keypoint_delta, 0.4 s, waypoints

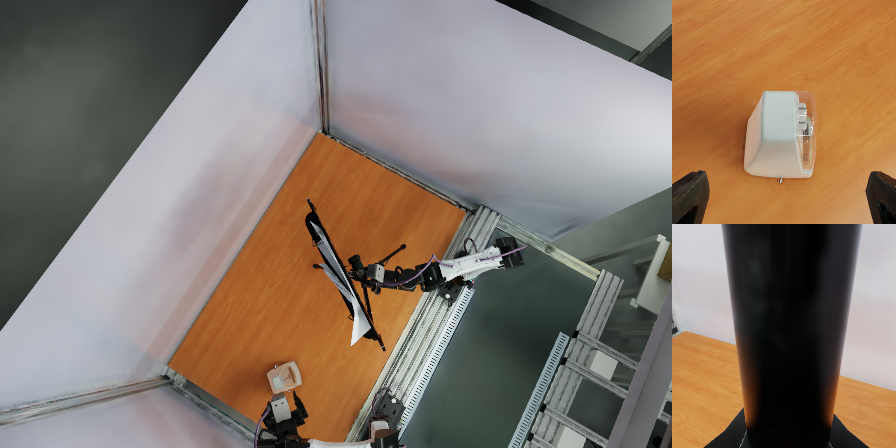R 53 1397 196, -98 10 16, 15 -4 99, 17. L -171 1496 -189, -23 72 66, 93 -3 36, 80. Camera 1734, 0 97 25, 100 0 0

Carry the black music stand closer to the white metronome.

R513485446504478536502481502 L501500500502500502494500498
